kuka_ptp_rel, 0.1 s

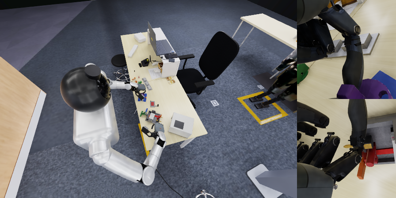R joints -42 -34 67 -82 30 26 -29, 322 -159 71, -31 13 -94, 40 92 0, 38, tips 22 90 51, 6 152 132, -22 87 78, -43 102 82, -63 120 75. L joints -6 19 -22 -98 -48 -32 29, 369 268 55, 0 0 -100, -100 -7 0, 9, tips 20 -61 64, 13 -124 130, -18 -101 59, -38 -117 63, -56 -130 67. Camera 177 -462 1081, 19 52 -83, 94 -34 0

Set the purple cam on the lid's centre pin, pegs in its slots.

R: GRIP(39.6)
L: PTP_REL {A1 0.11, A2 -0.35, A3 0.16, A4 0.22, A5 -0.49, A6 0.09, A7 -0.25}
L: GRIP(0.0)
